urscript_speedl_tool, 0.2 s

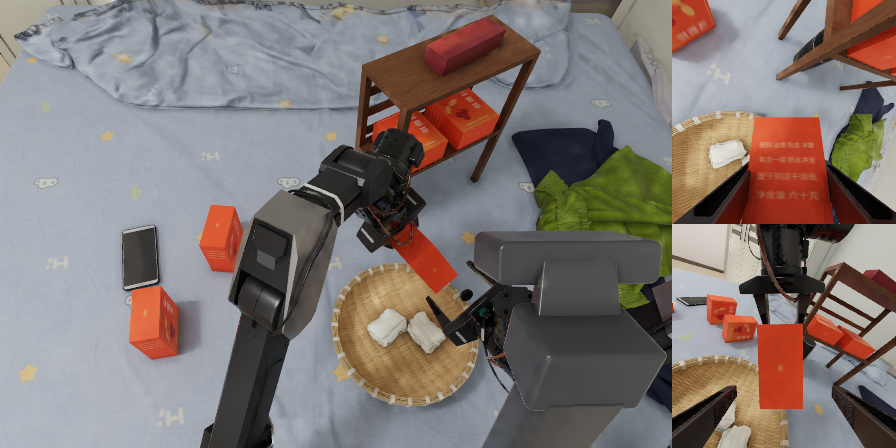R 204 639 289, -32 48 82, 73 -42 54, 81. L 133 652 393, 41 89 17, 73 -44 52, 49. Camera 876, 2 85 53, 100 -2 0

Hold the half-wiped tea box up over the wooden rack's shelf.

speedl(in_tool([0.028, 0.000, 0.011, -0.05, 0.10, -0.05]), a=5) # right
rq_move(36) # right
speedl(in_tool([-0.002, 0.000, 0.000, 0.00, 0.00, 0.00]), a=5) # left
rq_move(238) # left
